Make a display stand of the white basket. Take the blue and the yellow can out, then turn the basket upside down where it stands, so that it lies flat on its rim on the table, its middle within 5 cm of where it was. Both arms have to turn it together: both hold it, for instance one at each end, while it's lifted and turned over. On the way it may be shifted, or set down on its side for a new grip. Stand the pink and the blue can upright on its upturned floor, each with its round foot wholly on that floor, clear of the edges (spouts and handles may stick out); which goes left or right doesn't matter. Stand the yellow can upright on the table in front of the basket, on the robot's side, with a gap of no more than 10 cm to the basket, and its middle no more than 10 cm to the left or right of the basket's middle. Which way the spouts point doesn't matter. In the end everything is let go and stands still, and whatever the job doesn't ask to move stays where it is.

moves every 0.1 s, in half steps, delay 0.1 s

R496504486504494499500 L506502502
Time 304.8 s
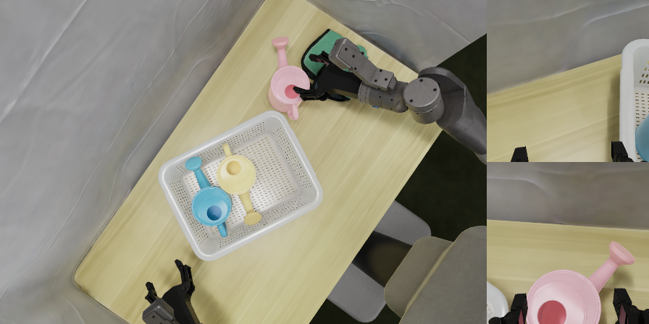C587 R532709310427558536545500590072e650700259 L455714200451559564578498562072e553700121

R491508474507486498500 L513506504498502499500
R488518452512474495500 L523512507498506499500
R485520441519470493500 L528516511498508499500
R485526433519466491494 L532516510496508499495
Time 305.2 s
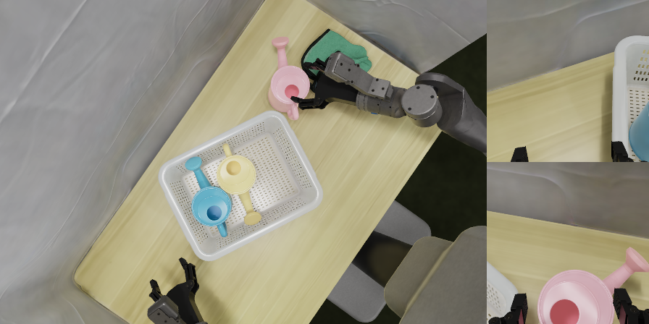C587 R529710306424556532536495593072e653698263 L457715201452559565579498561072e554700120

R482524430518466495494e527462561 L534516511496506499495
R483524434520466496493e520464558 L532516512496506499494
R484526436521466494500 L532516512497508497500
R484524436520466496495 L532514512498508499500
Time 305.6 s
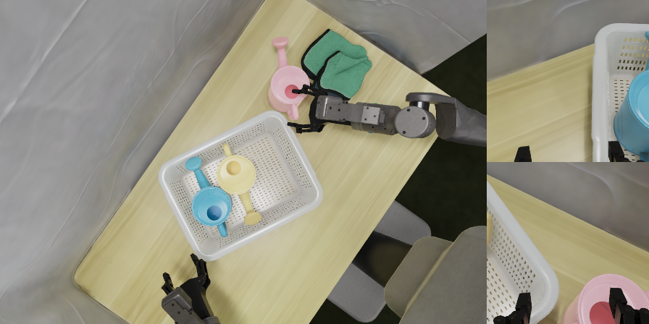C587 R525715290419555520510478597065e659691275 L464718204456561566582498557066e557700118

R482522436520466498500 L532514510498508499500
R483524434520468498495 L534518511497506497500
R482524436521468500500 L532516510496506499500
R483524434521466500500 L532516512496508499494e505490483
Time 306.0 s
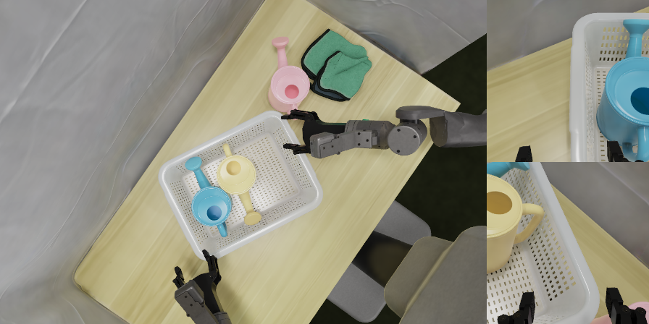C587 R521719277416554509487464592059e657687282 L471721206460562567585498552065e559699117

R484524436519468500500 L532516512496508499494e504490480
R482522436519468500495 L532516510496508499494
R482522436520468502495 L534516511498508499500
R482522436520466504494 L532516510498506499500
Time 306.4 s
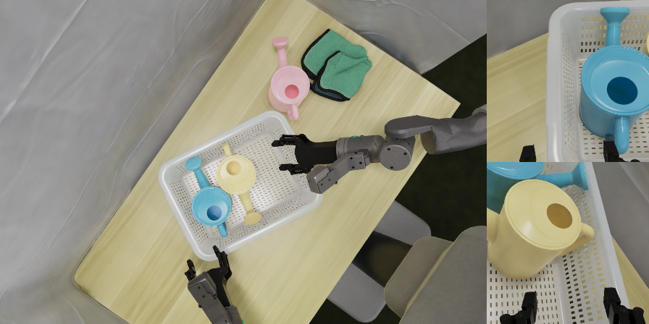C587 R518724264415552497467451580055e652685286 L477724208464564568588499548059e560698114

R482524436520466502500 L532516510496506499500
R480522435520468504495 L532514512496508499495
R481518440517472505500 L531514509498508499495
R489514461511482504500 L521510506
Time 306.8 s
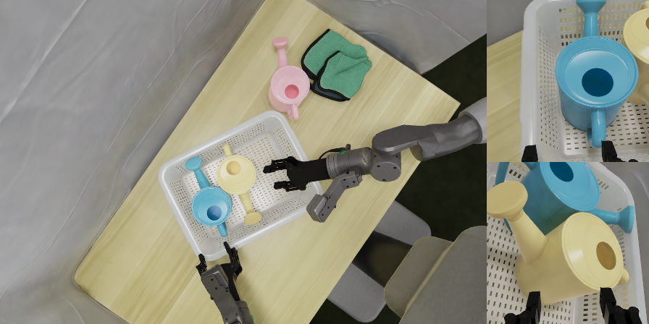C587 R514728250415551484452439562049e646685289 L483726210467565568590499544055e562697113

R491512468510484503500 L517510505498504499500
R491512468510484503500 L517508505
R493512469508486502500 L515506505498502499500
R493510475508488502500 L513506504e496494492
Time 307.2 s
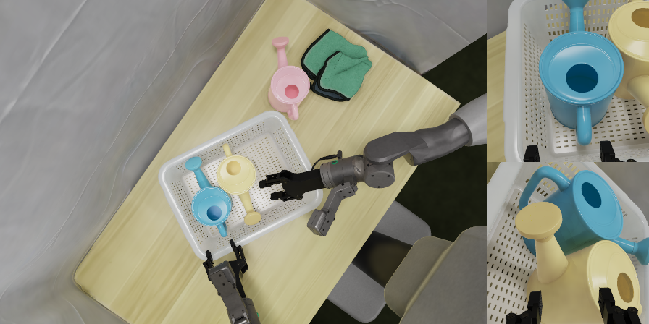C587 R512730244416550479447434553048e642686290 L486728211469566569591500542053e563697112

R496508480506490502500 L510504503498502499500
R496506484504492501500 L510506501
R496506486504492501500 L508504502
R496506486504494501500 L508504502500502500500
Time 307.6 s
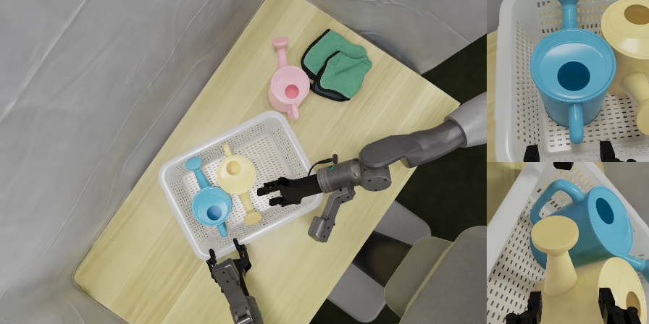C587 R511731240417550475444430545048e639687290 L488729212470567568591500541053e562696111

R496506486504494501500 L508504502
R496506486504492501500 L510504501498502499500
R499504491 L506502502
hold
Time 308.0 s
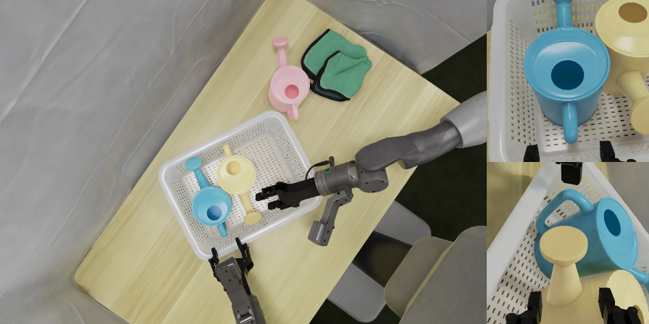C587 R511732237418550472443429541048e638687290 L489729213471567568592499540053e563696111

hold
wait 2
R485510493 L497514510
R472518489 L492526520496502499500
R480512492 L495518517
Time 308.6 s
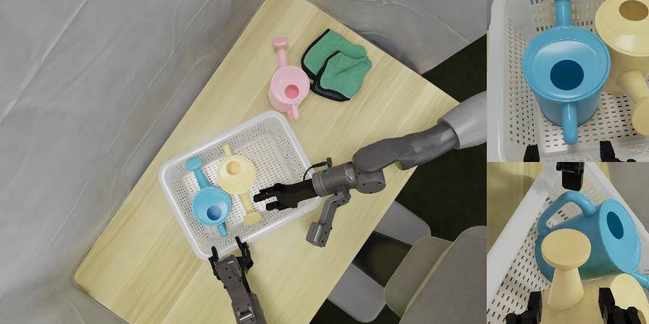C587 R509734236418550472443429541048e636688289 L489731214471568568592500539053e562696111

R481512492 L493512517
R480514492 L493516517498500499500
R480512492 L495518517
R483510495 L496514513498500499500
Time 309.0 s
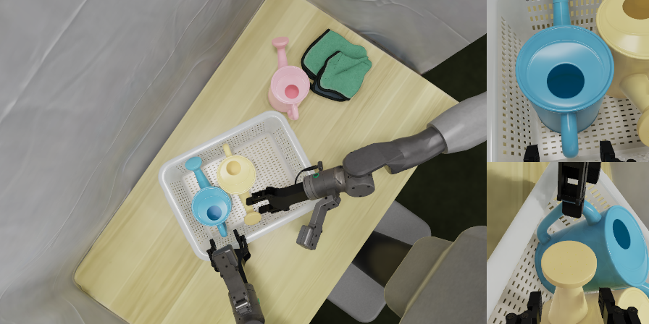C587 R505736234418550472443429541048e632690287 L487735217472569567592500539053e558698114

R487508496 L496510511
R489506496 L496508511499500497500
R489506496 L497510510
R489506496 L497508510
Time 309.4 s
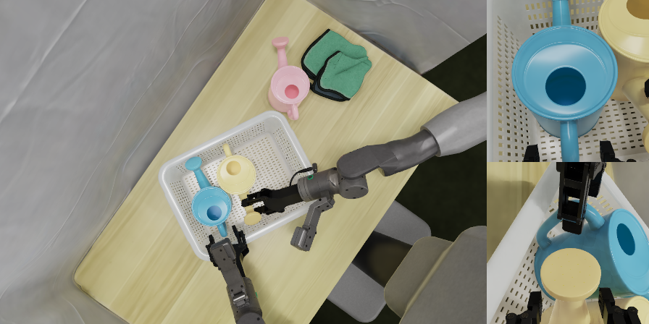C587 R502738233418550472443429541048e629691285 L487737219473570566592500539053e557699116

R489506496 L497508510498500499500
R492502498 L498504508
R496500499502500501460 L501502504500500500460
R498500499502500501460 L500502500500500500460
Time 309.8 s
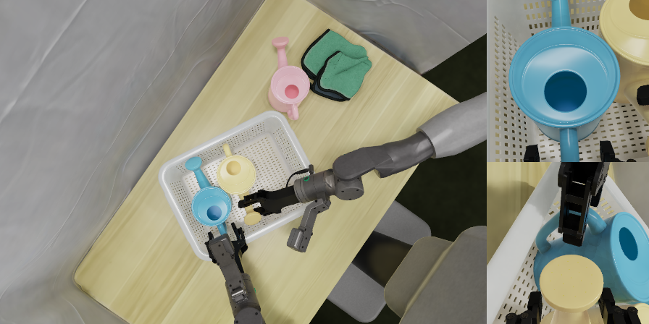C587 R500739233418550472443429541048e627691284 L486738220473571565592500539053e555699118

R500500500500500500464 L500500500500500500460
R499500502500500500476 L502500501500500500478
R499500502500500500476 L502500501500500500486
R499500502500500500476 L502500501500500500486
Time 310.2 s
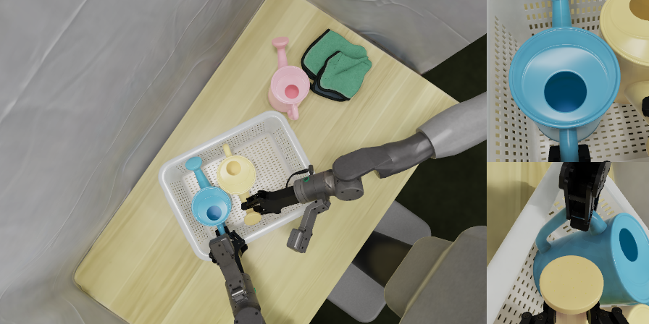C587 R500739233418550472443428540025e627691284 L486738221473571565592500539015e555699118

L502500501500500500486
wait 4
R504484499 L500488500504500501490
R509468499500496500490 L500476500508500502490
R513440498499490502490 L497458501511500505490
R516422501499488502490 L497446501515500507490
R521398500499484502490 L497430501519500508490
